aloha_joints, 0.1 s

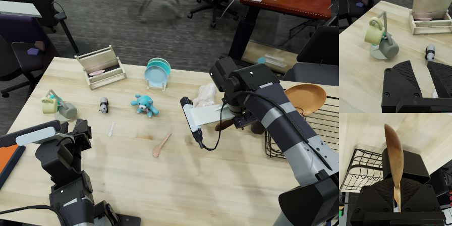R joints 30 109 109 -86 27 -87, 364 -141 194, 28 -35 -90, 89 45 10, 9. L joints 38 38 18 4 10 2, 268 414 187, 85 45 -27, 47 -88 0, 29. Camera 11 49 758, 51 8 -86, 15 -99 0
[0.662, 0.672, 0.319, 0.076, 0.171, 0.037, 0.31, 0.517, 1.905, 1.907, -1.500, 0.463, -1.520, 0.09]

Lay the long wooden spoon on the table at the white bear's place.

[0.662, 0.672, 0.319, 0.076, 0.171, 0.037, 0.32, 0.656, 1.957, 1.764, -1.577, 0.663, -1.802, 0.00]
